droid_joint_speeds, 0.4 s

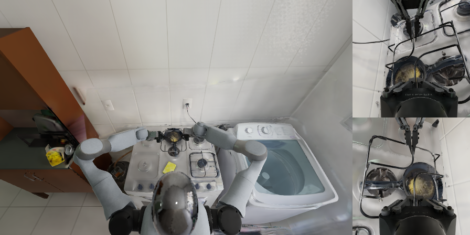R joints -141 -55 98 88 45 -27 -35, 615 -43 140, 39 43 -82, 90 0 43, 9. L joints 125 51 -66 -93 -61 1 22, 612 77 140, 42 -57 -71, -87 -1 -50, 5. Camera -117 -5 1136, 70 0 -72, 0 -100 0

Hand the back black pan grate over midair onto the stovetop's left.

[0.23, 0.13, -0.09, 0.14, 0.08, -0.01, -0.10, 0.70, 0.00, 0.00, 0.00, 0.00, 0.00, 0.00, 0.00, 1.00]
